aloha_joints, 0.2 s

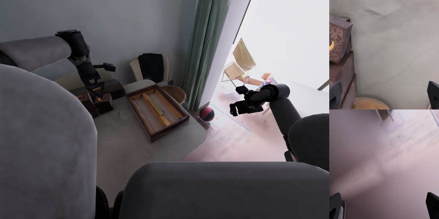R joints 1 42 15 -127 53 89 19, 491 -358 89, 45 -16 -88, 7 -97 22, 89. L joints -60 70 -47 -103 -3 59 -85, 492 379 227, 0 0 -100, -79 -62 -1, 89. Torso joints 564. Base. Camera 61 62 543, 70 0 -72, 0 -100 0
[-1.053, 1.221, -0.820, -1.799, -0.050, 1.025, -1.480, 0.99, 0.016, 0.733, 0.269, -2.214, 0.919, 1.560, 0.335, 0.99, 0.564, 0.000, 0.000, 0.000]

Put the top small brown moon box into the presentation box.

[-1.053, 1.221, -0.820, -1.799, -0.050, 1.026, -1.480, 0.99, 0.016, 0.733, 0.269, -2.214, 0.920, 1.560, 0.334, 0.99, 0.564, 0.007, 0.006, -0.014]
